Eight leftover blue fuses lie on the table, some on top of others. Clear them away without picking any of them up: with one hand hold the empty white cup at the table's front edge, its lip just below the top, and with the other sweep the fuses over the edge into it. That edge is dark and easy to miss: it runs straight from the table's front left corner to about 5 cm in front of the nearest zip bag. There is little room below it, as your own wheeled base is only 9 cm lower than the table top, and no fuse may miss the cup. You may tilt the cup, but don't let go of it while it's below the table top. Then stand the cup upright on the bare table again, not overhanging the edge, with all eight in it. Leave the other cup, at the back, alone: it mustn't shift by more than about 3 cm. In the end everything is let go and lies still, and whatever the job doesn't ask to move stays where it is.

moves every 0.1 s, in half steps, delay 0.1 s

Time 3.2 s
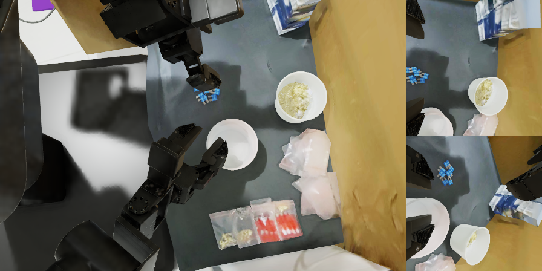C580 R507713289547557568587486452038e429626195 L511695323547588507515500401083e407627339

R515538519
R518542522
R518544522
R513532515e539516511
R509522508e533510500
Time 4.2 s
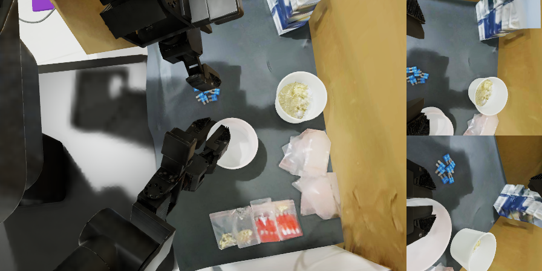C580 R511723295547556568587486452010e438631201 L511695323547588507515500401083e407627339

R500502498500500500490
hold
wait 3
R502492498 L500500500500500500460
R500482498 L500500500500500500460
R487464506500498502490 L500500500500500500460
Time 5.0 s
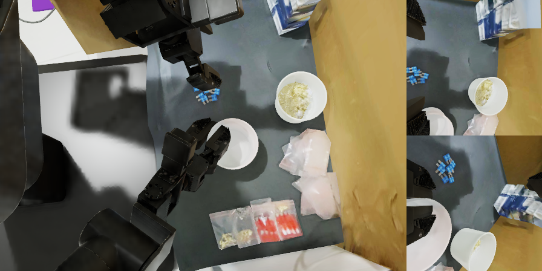C580 R511723295547557568587486452010e439631200 L511695323547588507515500401080e407627339

R475454514499494504490 L500500500500500500460e506500532
R447460531503488507490 L500500500500500500460e509500538
R423472542502484509490 L502500500500500500460
R393484551502478513490e488492486 L502498498500500500472
R383482557503474515490e492494490 L500500500500500500487e508500524
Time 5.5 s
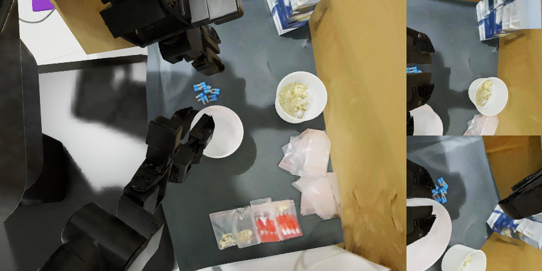C580 R499715300537559572591491460010e434629197 L511695323547588507516500401007e407627344

R381484559503472515490 L500500498e509498530
R385482560503474515490
R385488558503474517490
R387490558503474515490
R408512546501476514490 L504512501e510500524
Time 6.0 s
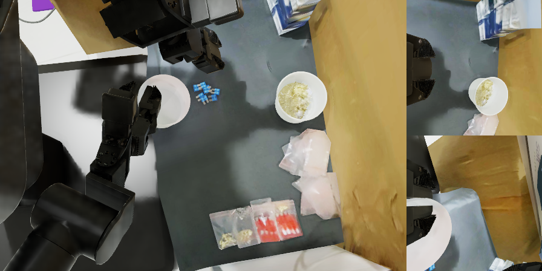C580 R470712314510561579598505483010e433628197 L510695323546588507516500401000e408627348

R422534534501476514490 L506524501e513500529
R455560514502478513490 L508544501
R475576503502482511490 L510558500
R495592493499488506490 L510570500
R499594494498494502490e556522547 L512576500
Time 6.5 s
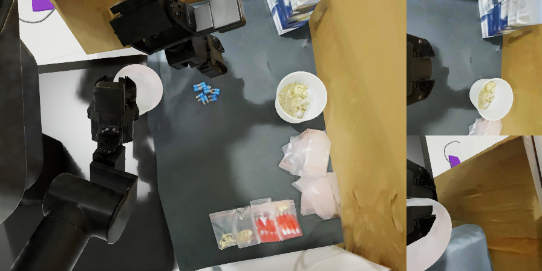C580 R456724320489559580599516502010e439633205 L513704324547588507516500401000e411628351

R499582494 L514578501
R499570496 L514578501
R502546500 L514576501
R510528500 L515576497e537514499
R522514502 L514564499e536512501
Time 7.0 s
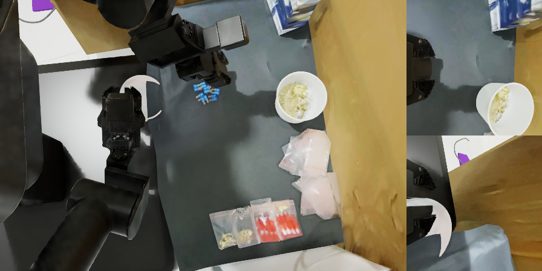C580 R456741319487560579599517503010e449636216 L516724324547588507516500401000e418630351

R531508508e536504515 L513552498
R529504508e535502511 L508532500
R522502504 L505518497
R506502501 L503506496
R501498504 L503502496
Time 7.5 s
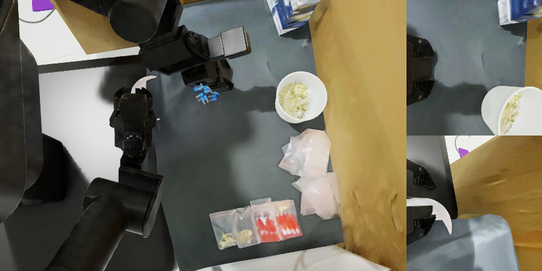C580 R462743320487560579599517503010e454637219 L517734325546588508516500401000e423632350

R499496506 L503500494
R499496506 L503500496
R499498504 L501498496
R499498504 L501498496
R499498504
R499496504
R499496504
R499496504
R499498504
R499498504
hold
R499496504
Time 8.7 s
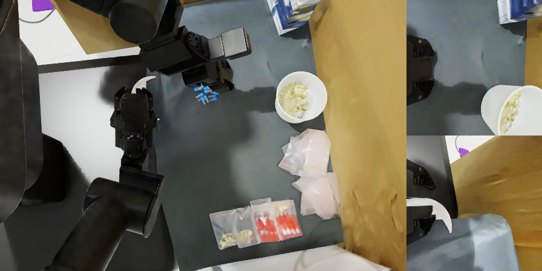C580 R462743320487560579599517503010e455637219 L518734324547588507516500401000e423632350

R499496504
R500498502
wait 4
L500504500
L500506500
L500508502
L502506500
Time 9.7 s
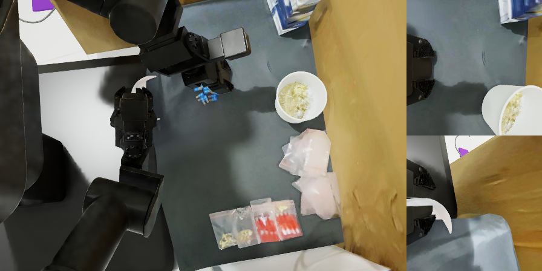C580 R462743320487560579599517503010e455637219 L518734324546588507516500401000e423632350

L502506500
L500506500e512500514
L498508500e511500516
L500500500500500500500
L500500500
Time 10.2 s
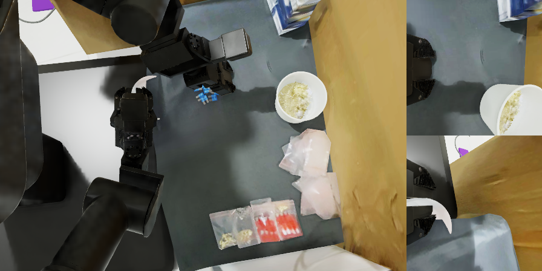C580 R462743320487560579599517503010e455637219 L519735324547588507516499401000e425632351

hold
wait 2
L490502500
L482502499
L460502497
L444502496
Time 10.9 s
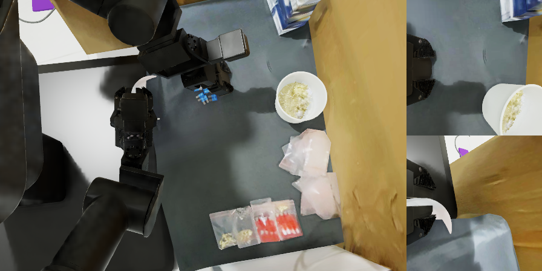C580 R462743320487560579599517503010e455637219 L517735323547588507516499401000e423632351

L432502493
L430502491
L429502491
L429502491
L429502491
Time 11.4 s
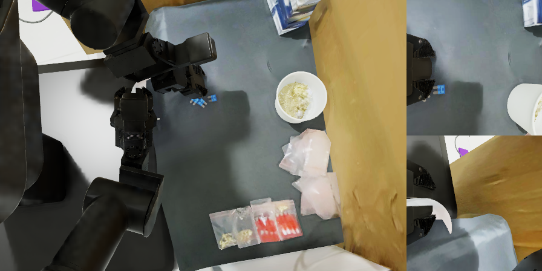C580 R462743320487560579599517503010e455637219 L501735321547588507516499401000e412628353

L429502491
L430502491
L432502493
L450496495
L464490495
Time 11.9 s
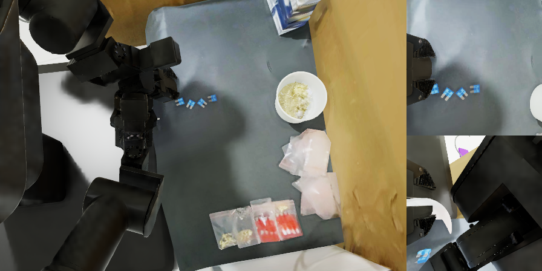C580 R462743320487560579599517503010e455637219 L486735319547588507516499401000e404623354

L484488499498500510500
L494488501496500520500
L507490505496500524500
L513492507498500524500
L513496507500500512500
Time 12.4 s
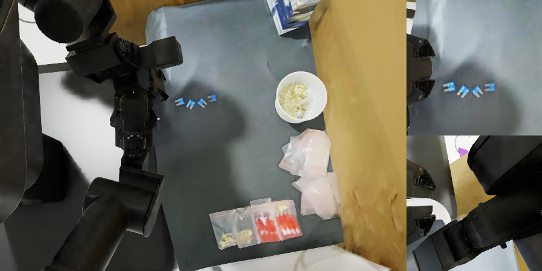C580 R462743320487560579599517503010e455637219 L481733318535594504516499401000e403622355

L514496503
hold
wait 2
R501500496 L508492501
R502500490 L514486503
R505500474 L542482504
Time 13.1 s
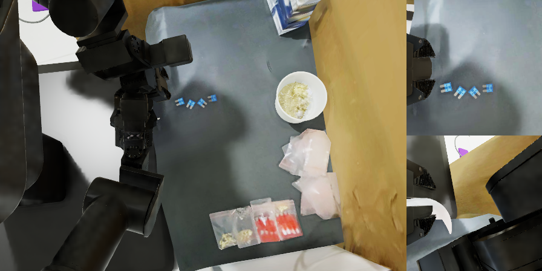C580 R462743320487560579599517503010e455637218 L482732318530595504516499401000e407624355

R505502462 L566480504501500496500
R505502462 L604484497502498488500
R506500469 L618494490503500484500
R503498482e514498482 L615498483503500482500
R504500491e516498489 L604500479504500480500
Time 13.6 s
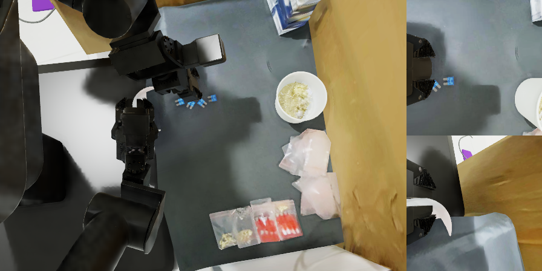C580 R463743313487560579599517504010e454636213 L500729318535594505516500401000e415629353

L573508479503500484500
L548516485502502488500
R503502496 L520524494501502494500
R503502496 L507528497
L500522498
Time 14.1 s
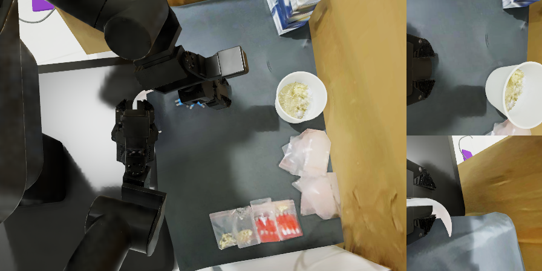C580 R463742312487559579598517503010e456636212 L516733315546588507515500401000e424633348

L500512498e514502511
L493504497e505498517
L480502500
L460502495
Re514500499 L447500492
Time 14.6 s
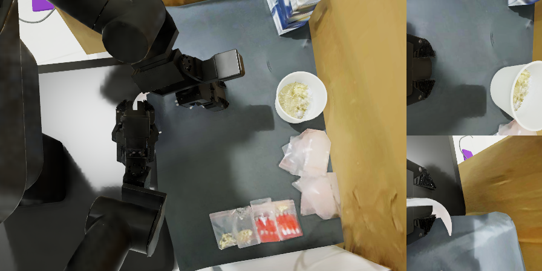C580 R463743312487560579599517503010e456636212 L515735314547588507515500401000e425633349

Re514500499 L439502490
L439502490
L439502490
L439502490
L438502492
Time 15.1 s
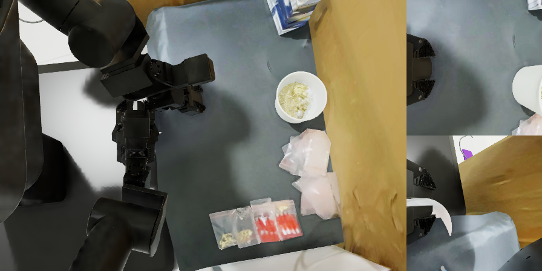C580 R463743312487560579599517503010e458636211 L500735312547588507516500401000e415629351

L436502492
L439502490
L441500491
L454496493
L468492496
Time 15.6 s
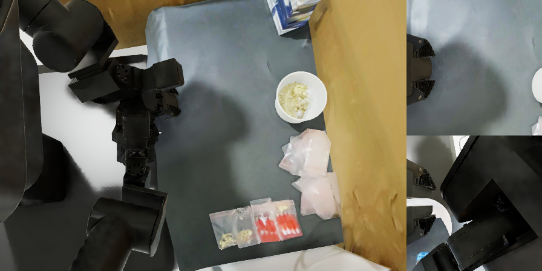C580 R463743312487560579599517503010e458636211 L487735310546588507515500401000e408626351

L488488498500500510500
Re513500498 L494488501498500522500
Re514500499 L507488503496498524500
L513492508498498522500
L509496504498500512500
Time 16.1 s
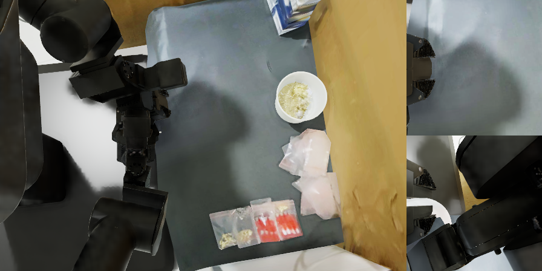C580 R463742312487560579599517503010e460636211 L482733309532595505515500401000e408626352

L512496502
L504500503
hold
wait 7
R494498499 L502490502
R490498498 L501480504
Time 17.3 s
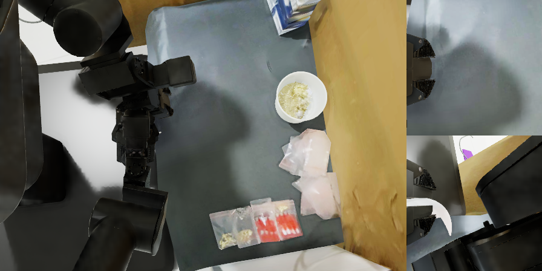C580 R463742312487560579599517503010e460636211 L484733309529596504515500401000e410626353

R474496497 L506454522
R462494495 L507434538
R464490495 L518414565
R476484498 L522406579
R487462502 L526402590
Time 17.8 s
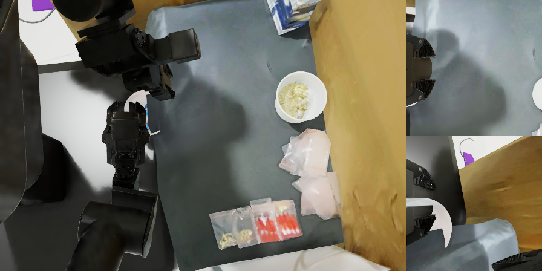C580 R458741311487560579599517503010e457635207 L486718318529596504515499401000e407622361

R493444503 L525404592e491466549
R497418506 L525424592e494470542
R497402507 L525442592
R500404510505500493491 L518468575
R504412513507500485491 L516484556
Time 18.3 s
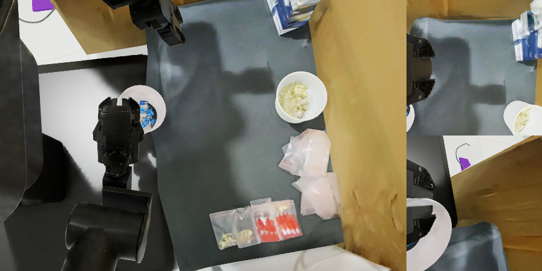C580 R458725310488560579599516503010e456632194 L492699339529596504515500401000e406614373

R522446510506500477491 L505496529
R537472511506498471491 L501500516
R567500513505498472491 L497502504
R591514515505500474491
R609518516502502480491
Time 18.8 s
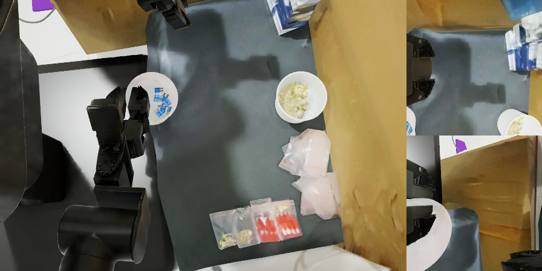C580 R468716313500558582600494504010e458630190 L494698345530595504515500401000e407612377

R611512517500500488491
R603504515501500494491
R593504513e527508528
R563508510e514506525
R544512506
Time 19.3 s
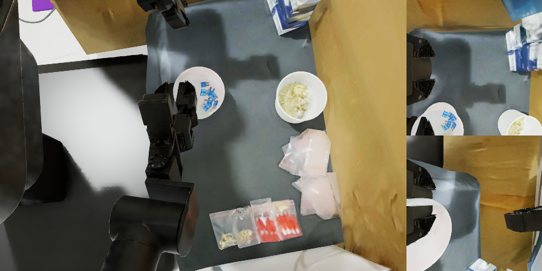C580 R489719316504557582599487504010e466632196 L493698345530595504515500401000e407612377

R518520501
R508522500
R502516500
R502510500
R500504502
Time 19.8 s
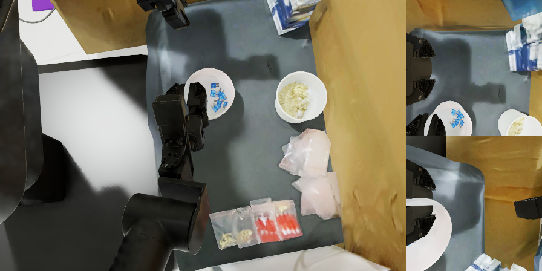C580 R495723317505557582599487504010e468633200 L493698345529595504515500401000e407612377

hold
hold
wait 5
R498502500498500500525
R498502500498500500525
R498500500500500500521
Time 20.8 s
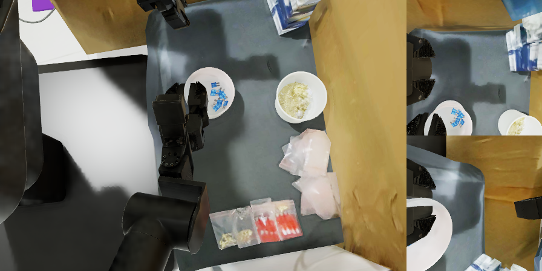C580 R495723317505557582599486504018e468633201 L493698345529595504515500401000e407612377

R498498502502500498509
hold
hold
hold
hold
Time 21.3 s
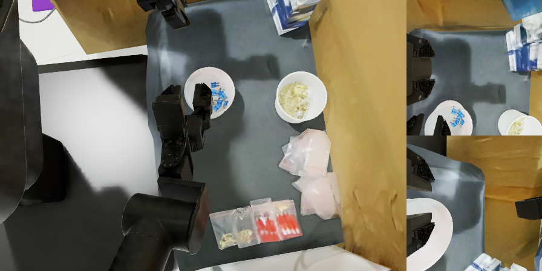C580 R495723317505557582599486503033e468633200 L493698345529595504515500401000e407612377

R498498500
R500494498
R501476486
R499460473
R493434450
R488414435
R478424421
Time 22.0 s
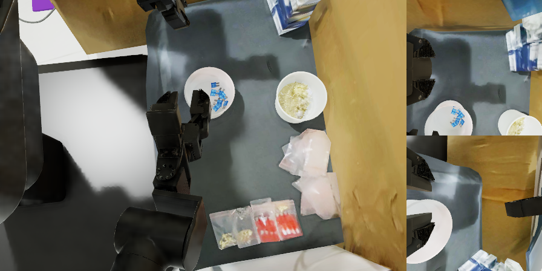C580 R494714309505557582599486504033e466629190 L493698345529595504515500401000e407612377

R470436419
R473464438
R482480464
R492490488
R499498494
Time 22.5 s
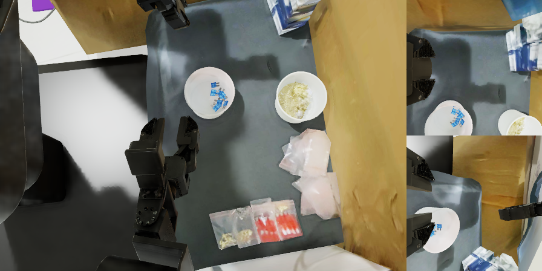C580 R488704294505557582599486504033e463619173 L493698345529595504515500401000e407612377

hold
hold
hold
hold
hold
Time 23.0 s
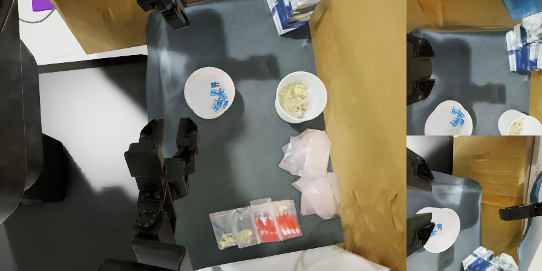C580 R488703294505556582599486504033e463619173 L493698345529595504515500401000e407612377

hold
hold
hold
hold
hold
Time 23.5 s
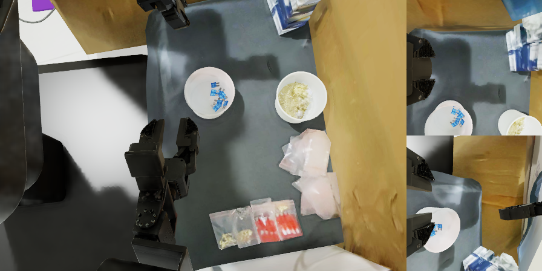C580 R488703294505556582599486504033e463618173 L493698345529595504515500401000e407612377

hold
hold
hold
hold
hold
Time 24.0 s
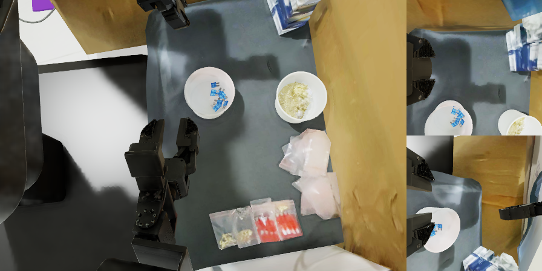C580 R488703294505556582599486504033e463618173 L493698345529595504515500401000e407612377

done
